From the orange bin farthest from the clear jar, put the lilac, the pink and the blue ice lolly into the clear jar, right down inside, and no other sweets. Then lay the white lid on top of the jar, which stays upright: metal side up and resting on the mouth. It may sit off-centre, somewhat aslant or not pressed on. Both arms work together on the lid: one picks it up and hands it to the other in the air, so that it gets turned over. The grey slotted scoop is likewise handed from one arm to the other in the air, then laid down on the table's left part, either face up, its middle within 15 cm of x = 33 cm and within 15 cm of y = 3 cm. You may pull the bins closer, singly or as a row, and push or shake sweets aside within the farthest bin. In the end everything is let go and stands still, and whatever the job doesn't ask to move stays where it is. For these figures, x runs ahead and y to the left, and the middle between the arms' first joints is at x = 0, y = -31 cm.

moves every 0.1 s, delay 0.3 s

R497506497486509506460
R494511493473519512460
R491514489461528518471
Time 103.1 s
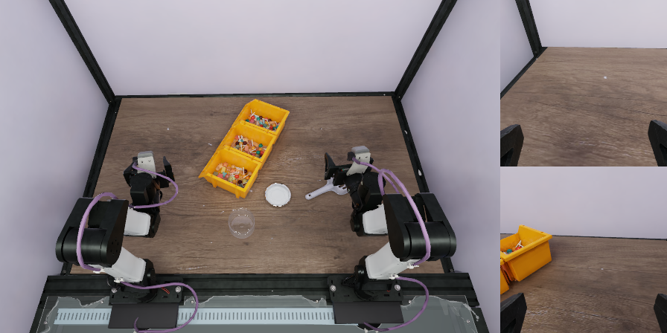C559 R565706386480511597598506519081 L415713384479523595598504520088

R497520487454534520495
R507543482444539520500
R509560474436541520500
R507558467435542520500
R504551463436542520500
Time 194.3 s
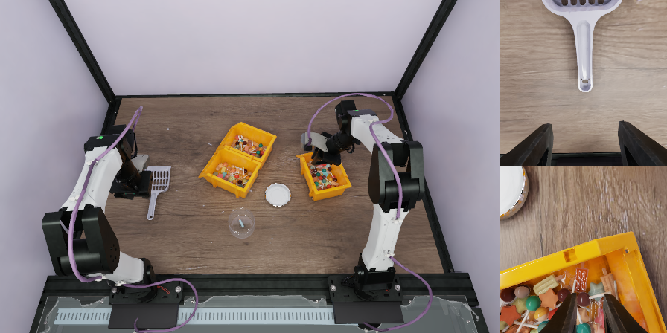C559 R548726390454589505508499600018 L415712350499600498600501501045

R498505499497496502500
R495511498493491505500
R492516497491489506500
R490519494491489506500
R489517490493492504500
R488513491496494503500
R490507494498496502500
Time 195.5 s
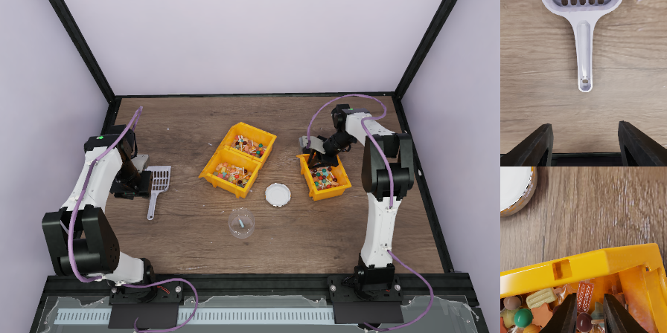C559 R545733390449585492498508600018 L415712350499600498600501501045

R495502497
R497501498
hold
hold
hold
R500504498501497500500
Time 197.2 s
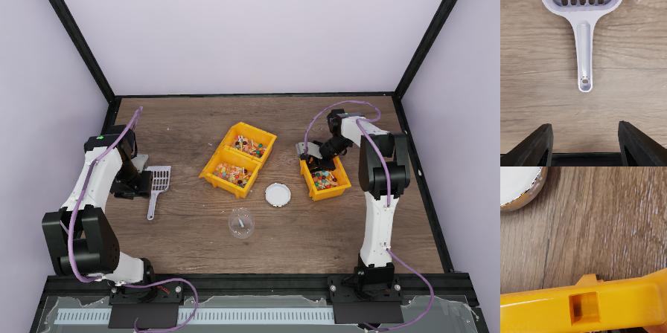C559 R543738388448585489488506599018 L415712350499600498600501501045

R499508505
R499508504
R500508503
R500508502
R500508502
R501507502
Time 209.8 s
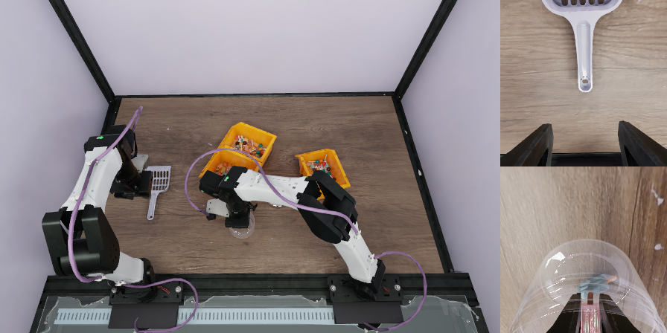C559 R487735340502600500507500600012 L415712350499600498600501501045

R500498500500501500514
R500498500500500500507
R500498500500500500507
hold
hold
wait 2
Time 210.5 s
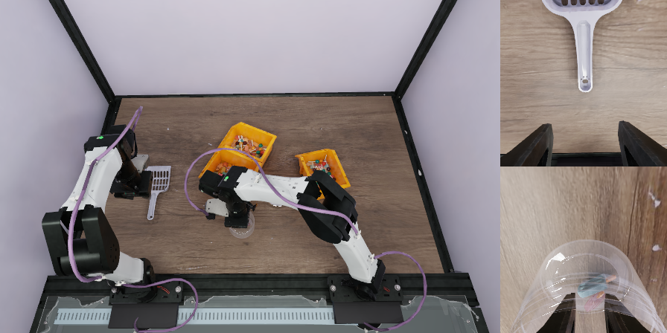C559 R487735340502600500507500600020 L415712350499600498600501501045

R501482500
R501465500
R505452502499502500500
R511448502498504500500
R532458507494513498500
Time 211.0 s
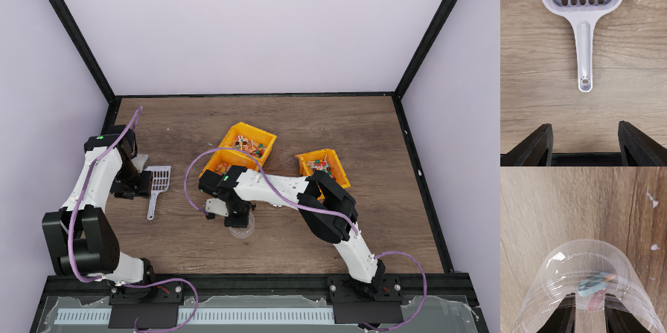C559 R486732341501600500507500600020 L415712350499600498600501501045

R547471512490521496500
R567486523485532495500
R577495528482539495500
R583501527480542496500
R582503525479543497500
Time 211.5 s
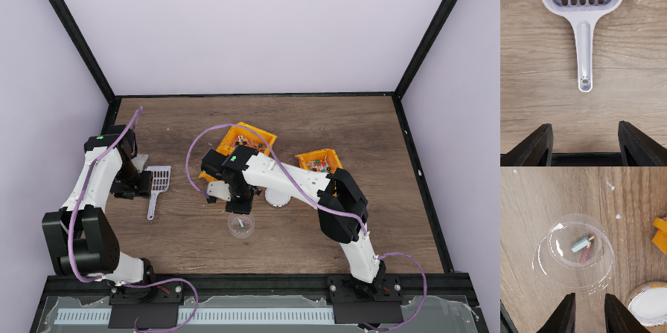C559 R493715346499600497522503597020 L415712350499600498600501501045

R578503523479543498500
R575502522479543499500
R573502520479541499500
R571504520478540500500
R563510519480533500500
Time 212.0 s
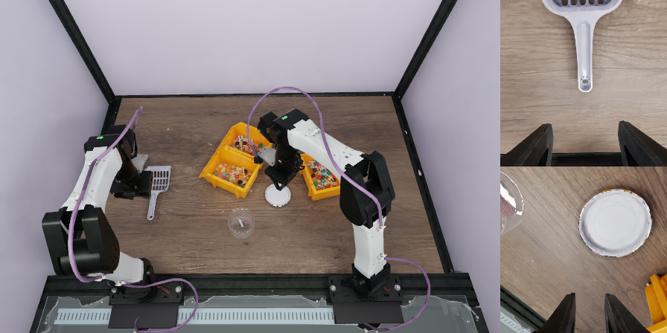C559 R528713364493598479574519564020 L415712350499600498600501501045

R556518517481527500500
R546526511484517500500
R539529509488509501500
R523524502491504502500
R512517498493500502500
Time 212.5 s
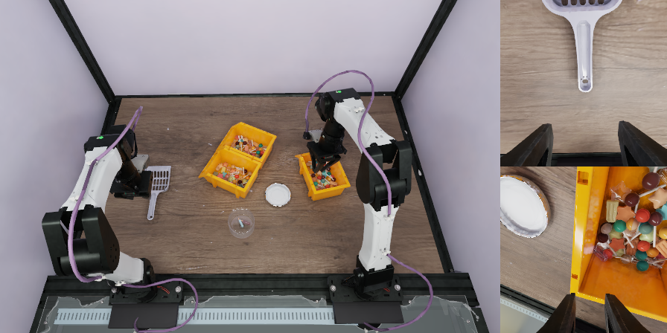C559 R553716375483594471593525527020 L415712350499600498600501501045

R504511496495499502500
R501509496495498502500
R501509495495499502500
R501509495495499502500
R501509495495499501500
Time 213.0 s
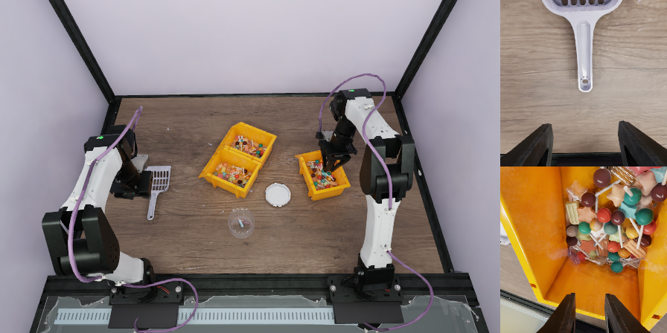C559 R557718376482593469593526524020 L415712350499600498600501501045

R501507495496500501500
R501504496497500501500
R501500496
R500500497
R500500497
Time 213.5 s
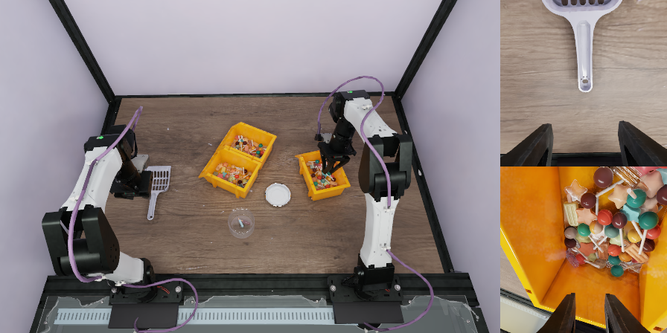C559 R557721376481592466593528524020 L415712350499600498600501501045

R500501498
hold
hold
hold
hold
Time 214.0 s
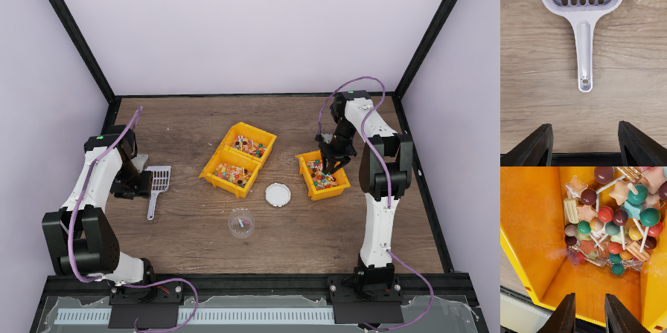C559 R557721375481591464593529524020 L415712350499600498600501501045

hold
R493508494497500499493
R486517487493500498493
R483525483492501498495
R481530484493501498500
R484530488496502498500
R488528494
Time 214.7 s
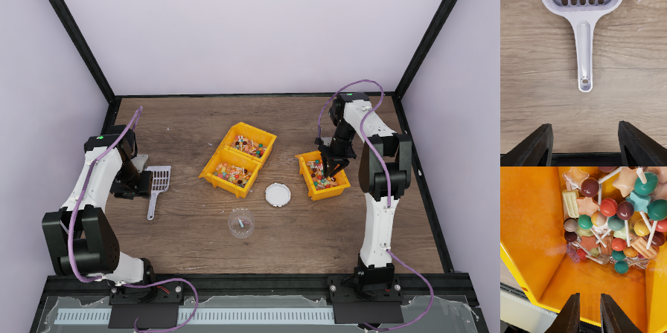C559 R556724371482589458593529523013 L415712350499600498600501501045

R492520500502502499500
R494512505503502499500
R495506508504501500500
R495504507503501500500
R496503506
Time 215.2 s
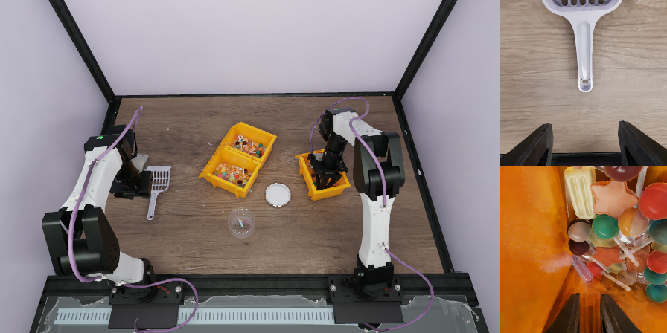C559 R553732366483587453593529521013 L415712350499600498600501501045

R496502505
R496502504
R497501503
R498500503
R500500502
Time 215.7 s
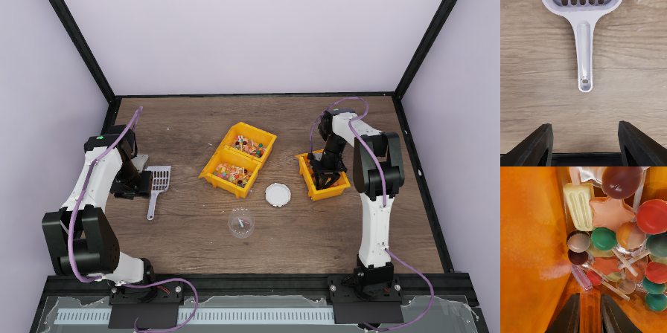C559 R552733367483587454593529520013 L415712350499600498600501501045

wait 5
R500502499
R499505497
R499508495
R499510492
R499510491
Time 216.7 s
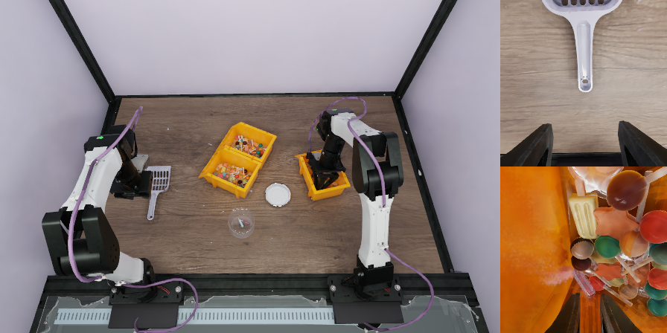C559 R551734367483588456593529521013 L415712350499600498600501501045

R498509492
R497507494
R497506494
R497504494
R498503494
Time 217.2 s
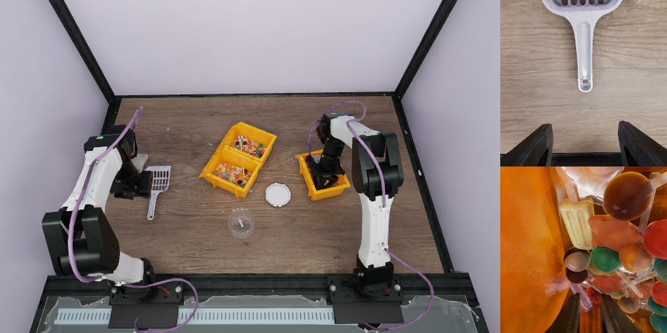C559 R551737366483588456594529520013 L415712350499600498600501501045

R496502494
R494502493
R495502494
R495502494
R497502494
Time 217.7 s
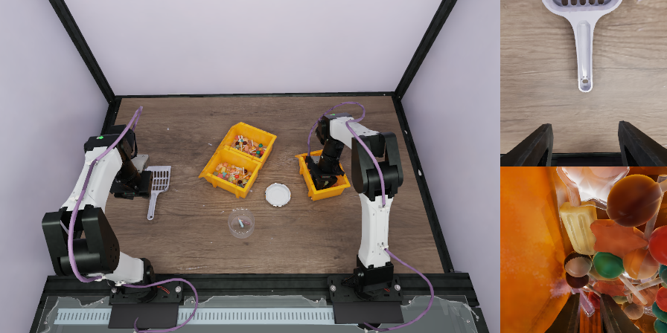C559 R551737366482588456594529520013 L415712350499600498600501501045

R497502495
R497502495
R497502495
R498502495
R498502497
R499502499
R500501499
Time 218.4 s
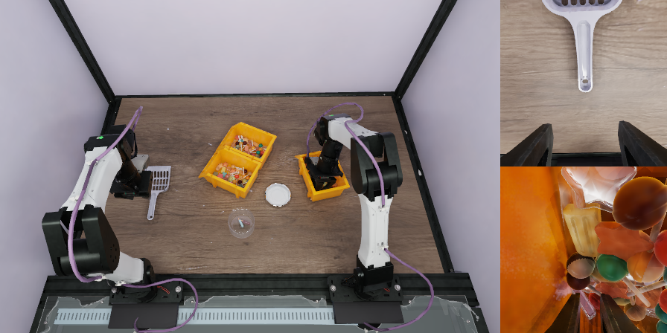C559 R550737365482587455594529520013 L415712350499600498600501501045

hold
hold
hold
hold
R500501500501500500487
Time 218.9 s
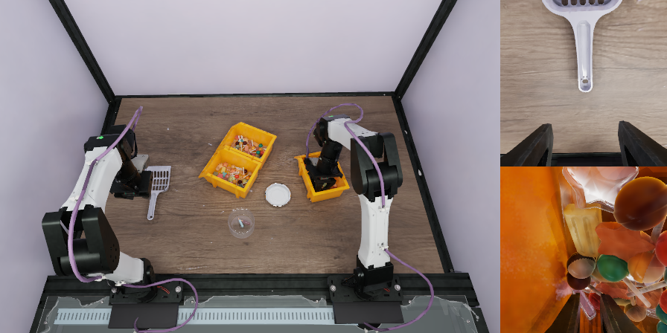C559 R549737364482588455594529520013 L415712350499600498600501501045

R500501500501500500487
R501502500500500499493
R501502500500500499493
R501502500500500499493
R501496501
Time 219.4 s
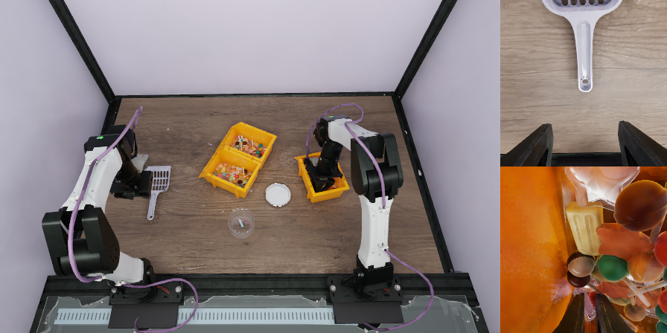C559 R549737364482588456593530520007 L415712350499600498600501501045

R502490501
R502485501
R502479502
R504471507502500499493
R506462511504500500493
R510454518508500501493
R514448522510500501493
R517444525512500502493
R520442527513500502493
R518455516509500501493
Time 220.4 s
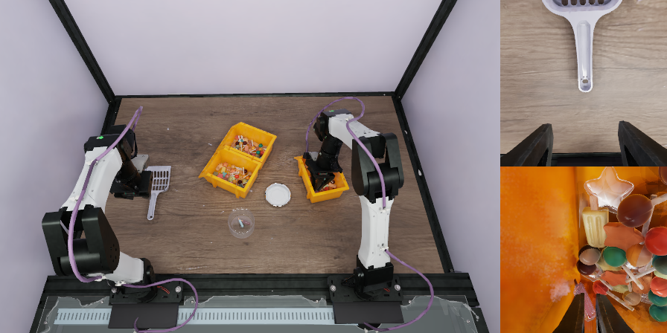C559 R549729370480590462593530522007 L415712350499600498600501501045

R514468505504499500493
R510479497
R509483496
R509484498
R509484499
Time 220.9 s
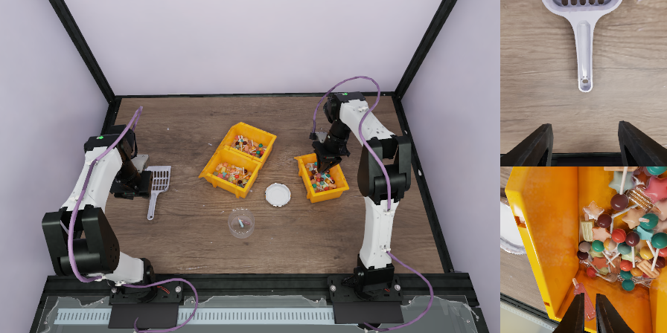C559 R551720376478593470593530524007 L415712350499600498600501501045

R508486500
R506489500
R503493499
R501497499
hold
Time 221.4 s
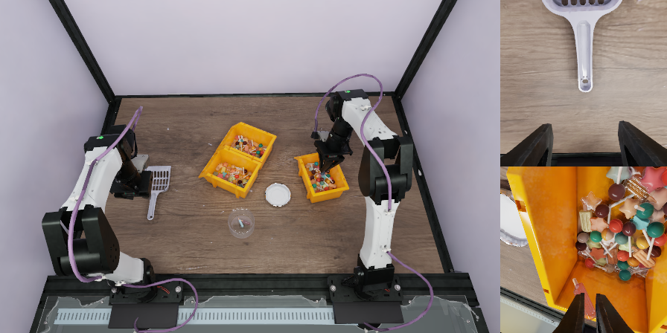C559 R553716376479593470593529525007 L415712350499600498600501501045

hold
R499502501
R499502501
R499502501
R499502501
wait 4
R483495492502499499493
R466487483503497499493
R448487473506494497493
R435487467510492496493
R432494466512492494493
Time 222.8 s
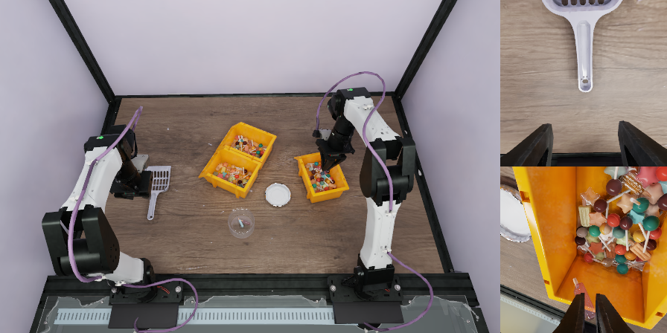C559 R552715374480593470592528526007 L415712350499600498600501501045

R433502468514493493493
R434507472515494493493
R433510473515494493493
R433508474516495493493
R433507475517495494493
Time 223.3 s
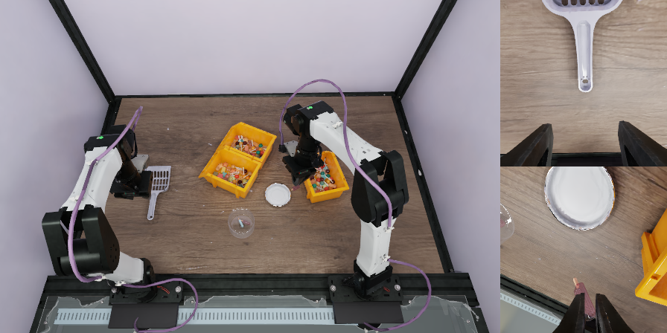C559 R525712358490597478587519546007 L415712350499600498600501501045

R437508478515497495493
R440509482513498495493
R446513487510501496493
R452516488507503496493
R470513493504504497493
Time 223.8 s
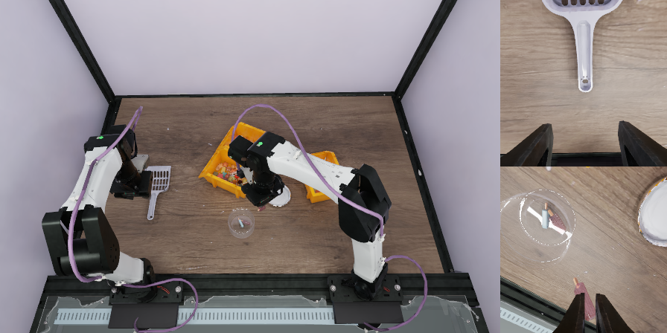C559 R499713343498600494580505560007 L415712350499600498600501501045

R484509500503505499493
R496506504502505498493
R499505505502504499493
R499505505502503499493
R499505505502502499493
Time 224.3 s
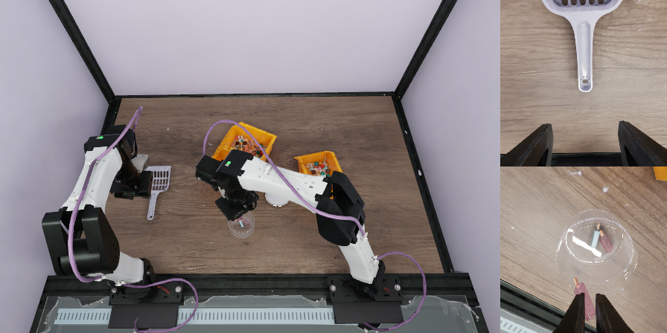C559 R487716338500600498579501561007 L415712350499600498600501501045

R499505505
R498505504
R498505503
R498503502
hold
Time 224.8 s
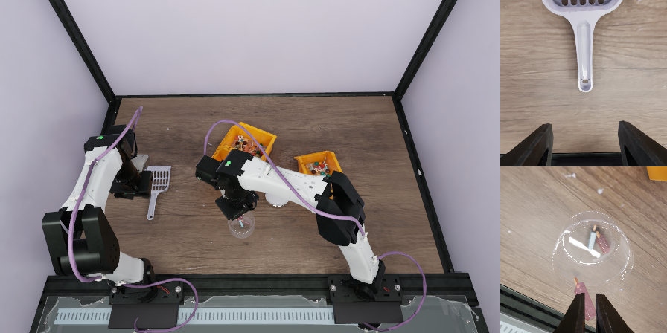C559 R487716339501600499581499559007 L415712350499600498600501501045

hold
hold
hold
R500508501
R500517502
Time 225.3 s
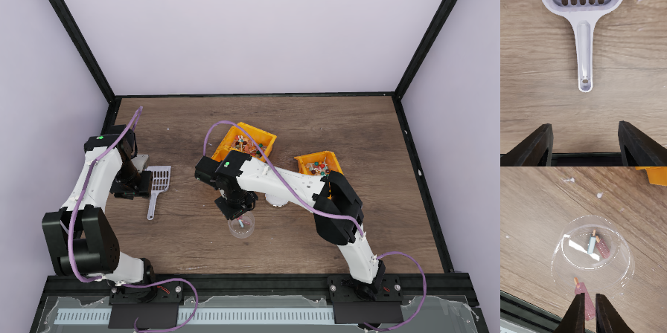C559 R487717340501600500581499559007 L415712350499600498600501501045

R501526503
R503533502
R502534501
R500531501
R499527500
R499524500
R500517500
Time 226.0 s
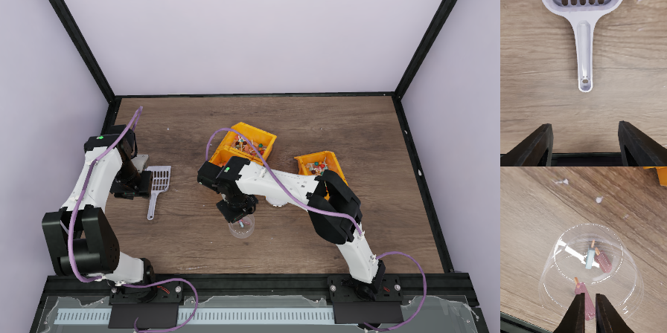C559 R487727340502600500581499558007 L415712350499600498600501501045

R500511499
R501506499
R503505498
R504505497
R504505497
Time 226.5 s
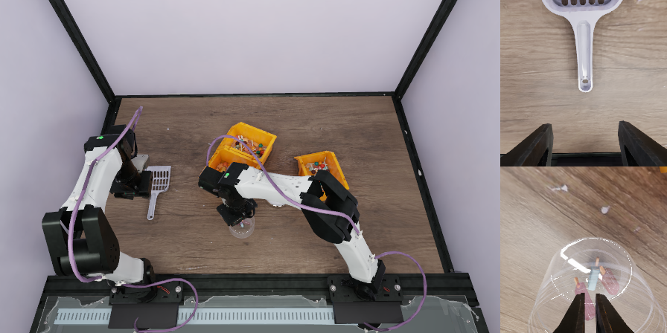C559 R486731341500600501581500558007 L415712350499600498600501501045

R504504497
R502502499
R501501499
hold
hold
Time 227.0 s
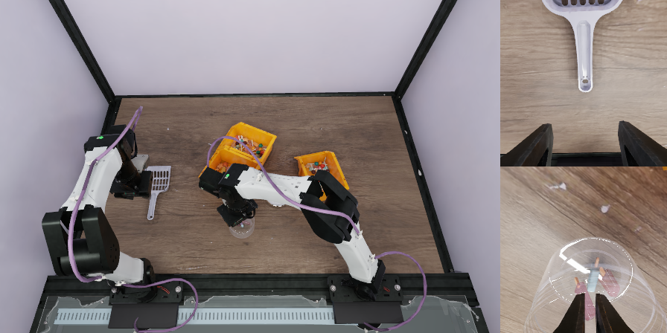C559 R487733341501600500581499558007 L415712350499600498600501501045

R501500499499500500514
R501500499499500500510
R501500499500500500508
hold
hold
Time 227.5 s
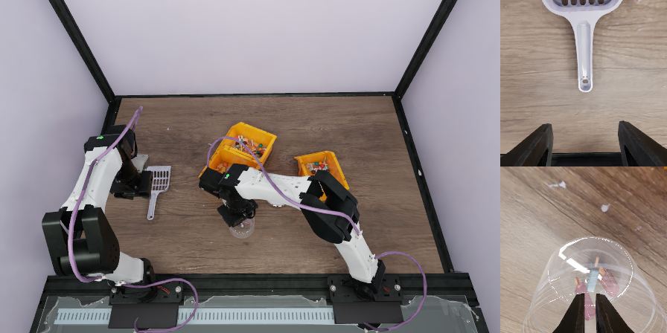C559 R487733341501600500581499559017 L415712350499600498600501501045

hold
R498481500
R498463500
R505450505500502500500
R511443510500504501500
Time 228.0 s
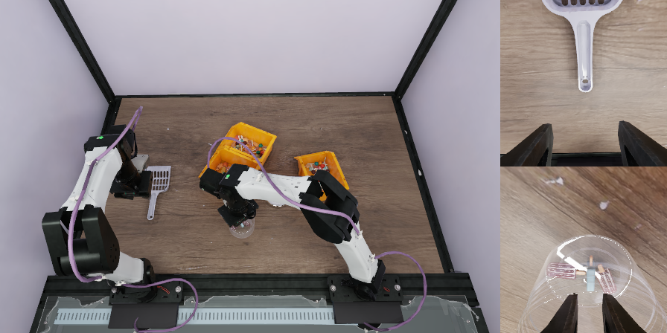C559 R488732340502600499581499559017 L415712350499600498600501501045

R533453520500510500500
R551460529500515500500
R564469538500519500500
R571478542500520500500
R566489540500517500500
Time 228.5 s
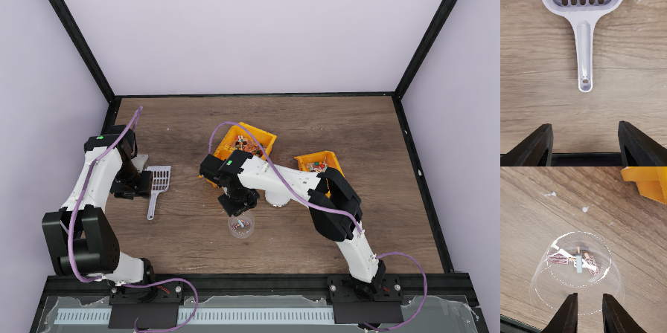C559 R492720347501600500585499552017 L415712350499600498600501501045

R560497535500513500500
R547504529501507501500
R537509527502502503500
R519504518504499504500
R506497512504497504500
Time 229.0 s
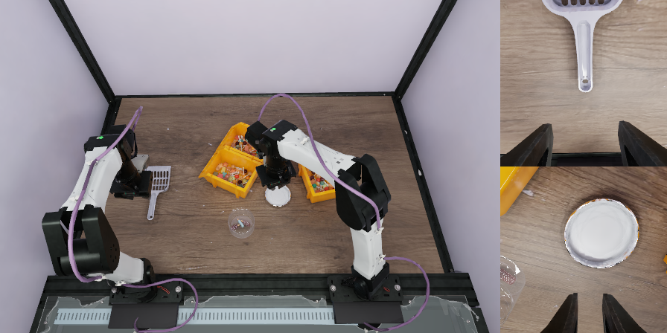C559 R521720364504600496596497528017 L415712350499600498600501501045

R497491506505497503500
R493489503504497503500
R494489502504498503500
R494489502503498503500
R495489502503499503500
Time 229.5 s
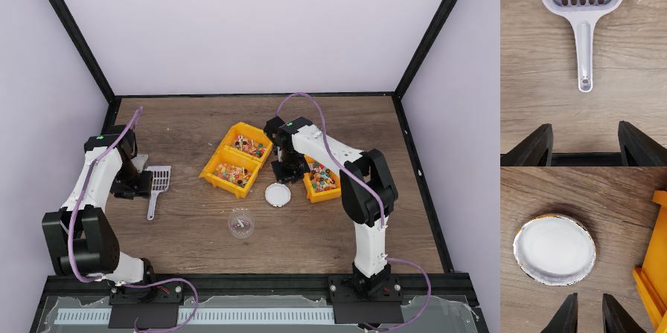C559 R526723368504600496596498528017 L415712350499600498600501501045

R496491501503499502500
R497494501
R497497501
hold
hold
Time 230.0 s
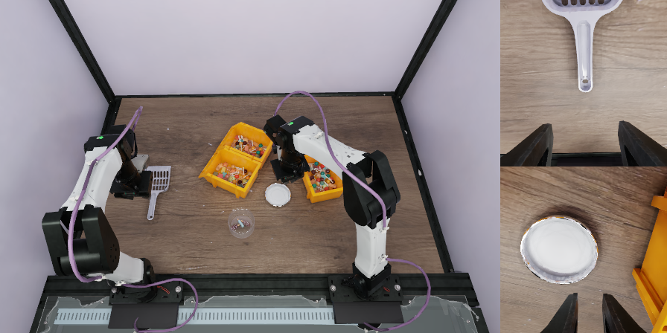C559 R525720368501600499596499529017 L415712350499600498600501501045

hold
hold
R503515502500500500513
R506528503500500500513
R508540503499500500510
R510546501
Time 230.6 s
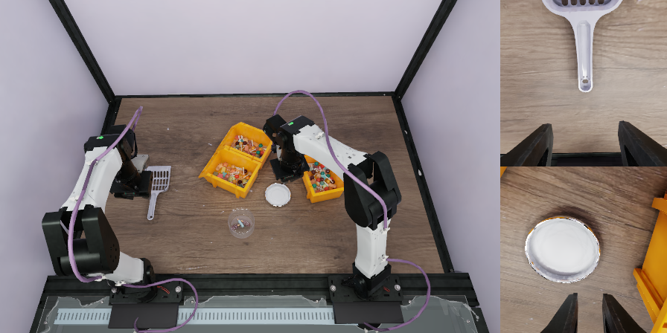C559 R524721369501600501596499529024 L415712350499600498600501501045

R508543503
R507542503
R505538502
R505535500
R505527500
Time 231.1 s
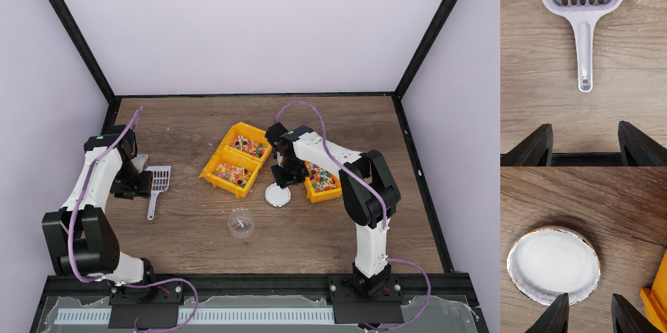C559 R525731369500600501595500530029 L415712350499600498600501501045

R506521498497500498500
R507516497497500498500
R507514496497500498500
R508514496497501498500
R508514495496501497500
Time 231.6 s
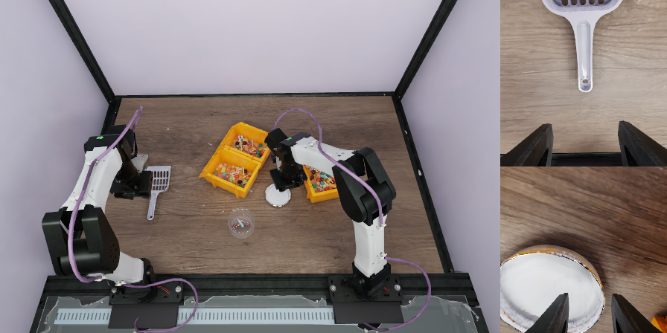C559 R525737370499600502595500531029 L415712350499600498600501501045

R508512495496501497500
R506509496497501498500
R504503497
R502500498
hold
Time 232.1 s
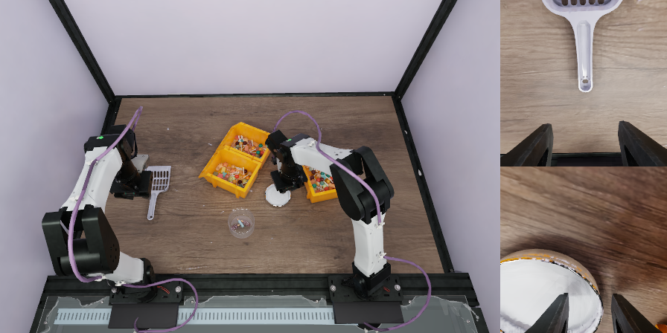C559 R526740369501600499595499530029 L415712350499600498600501501045

R500498501
R500498501
R500498501
R500498500
R500498500
R500498500
R499498500
R499498500
R499498500500500500471
R499498500500500500471
R499498500500500500483
R499498500
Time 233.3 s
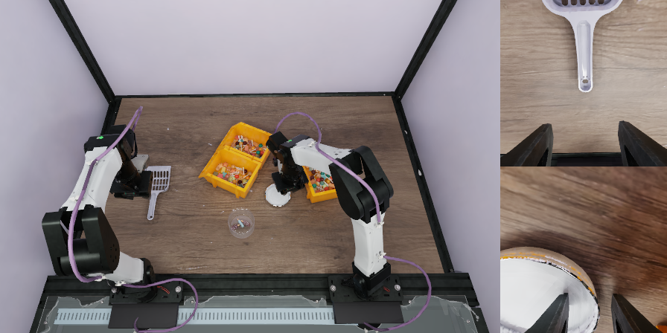C559 R527741369501600499595499530010 L415712350499600498600501501045

hold
hold
R499498501
R499498501
R499498502
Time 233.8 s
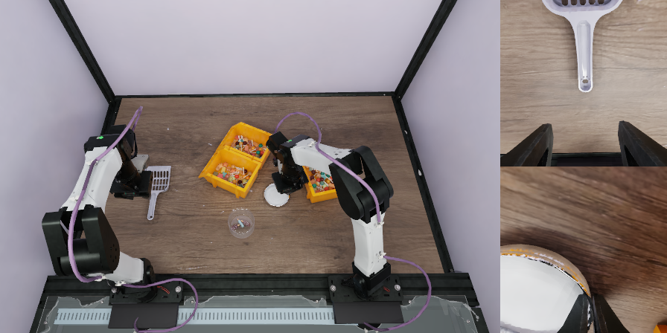C559 R527741369502600499595499530004 L415712350499600498600501501045

R499499502
R499499502
hold
hold
hold
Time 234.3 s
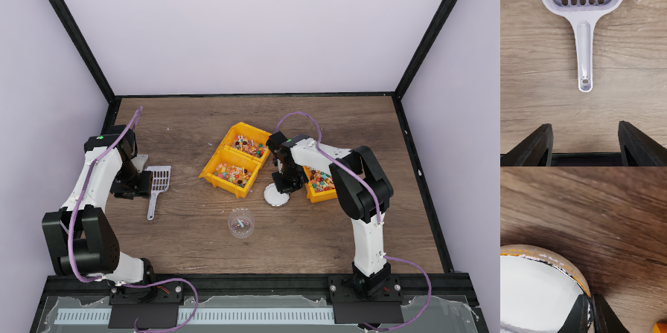C559 R527740369502600499595499530004 L415712350499600498600501501045

R500485500 L515497505508508491540
R500470500 L530493510517517483540
R500453500 L543490514524524475529
R500441499501500502497 L552486518530528471500
R498439496499501508497 L556485522532531469500
R498443492496502515497 L558485524532532468500
